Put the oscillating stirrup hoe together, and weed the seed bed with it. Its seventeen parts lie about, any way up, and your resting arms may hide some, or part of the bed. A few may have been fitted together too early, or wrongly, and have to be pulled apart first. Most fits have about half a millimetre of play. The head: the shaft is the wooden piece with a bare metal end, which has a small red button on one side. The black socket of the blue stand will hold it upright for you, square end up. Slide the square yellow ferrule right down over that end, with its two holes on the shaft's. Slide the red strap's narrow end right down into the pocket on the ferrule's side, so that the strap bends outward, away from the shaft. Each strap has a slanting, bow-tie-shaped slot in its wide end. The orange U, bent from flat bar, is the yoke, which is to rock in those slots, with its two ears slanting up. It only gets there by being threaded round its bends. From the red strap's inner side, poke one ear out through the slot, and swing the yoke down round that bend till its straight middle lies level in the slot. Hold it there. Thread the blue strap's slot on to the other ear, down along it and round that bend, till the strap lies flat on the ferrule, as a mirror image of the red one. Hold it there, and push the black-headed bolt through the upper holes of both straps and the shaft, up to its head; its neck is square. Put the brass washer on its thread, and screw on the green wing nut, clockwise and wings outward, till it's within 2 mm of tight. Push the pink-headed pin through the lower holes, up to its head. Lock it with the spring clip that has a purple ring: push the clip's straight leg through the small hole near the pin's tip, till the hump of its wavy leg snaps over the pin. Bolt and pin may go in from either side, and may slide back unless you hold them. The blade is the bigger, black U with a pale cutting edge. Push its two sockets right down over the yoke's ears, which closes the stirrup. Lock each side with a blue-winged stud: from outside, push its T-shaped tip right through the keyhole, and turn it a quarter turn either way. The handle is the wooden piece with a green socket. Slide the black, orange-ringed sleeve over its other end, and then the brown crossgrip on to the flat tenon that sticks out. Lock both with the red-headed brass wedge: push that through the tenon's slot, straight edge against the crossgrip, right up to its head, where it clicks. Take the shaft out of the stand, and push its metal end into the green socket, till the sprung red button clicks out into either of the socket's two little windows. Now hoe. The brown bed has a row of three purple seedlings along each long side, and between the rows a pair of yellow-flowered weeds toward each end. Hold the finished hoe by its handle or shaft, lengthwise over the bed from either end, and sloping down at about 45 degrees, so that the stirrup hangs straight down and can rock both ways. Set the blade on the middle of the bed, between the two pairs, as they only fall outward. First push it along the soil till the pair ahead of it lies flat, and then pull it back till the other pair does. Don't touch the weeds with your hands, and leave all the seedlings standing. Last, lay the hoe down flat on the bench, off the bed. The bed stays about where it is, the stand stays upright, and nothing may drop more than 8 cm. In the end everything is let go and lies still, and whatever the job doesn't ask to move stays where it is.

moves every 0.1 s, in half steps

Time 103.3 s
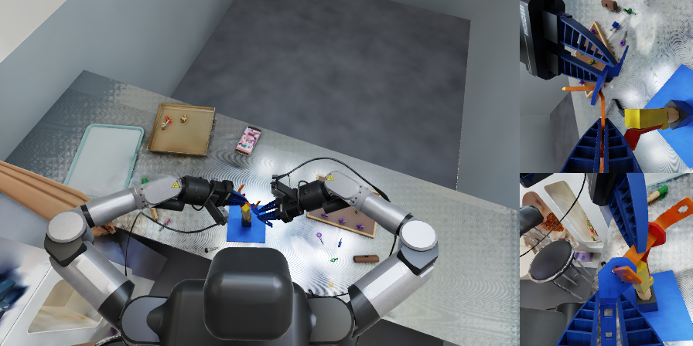C564 R503742325414550490508532594018e599678285 L493739336582557502451572451003e387680294

R491508495516524514490
R495506497509514509490
R499502494
hold
hold
